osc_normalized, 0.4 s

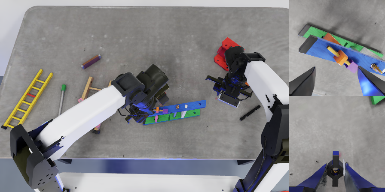R 378 -282 58, 2 0 -100, 45 89 1, 18. L 276 -10 155, 15 -27 -95, 57 -76 30, 49. Camera 13 15 839, 41 1 -91, 2 -100 0

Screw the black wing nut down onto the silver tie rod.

[-0.141, 0.320, 0.427, -0.005, 0.004, -0.178, 1.00, 0.010, 0.084, -0.039, -0.386, 0.228, 0.441, -0.06]
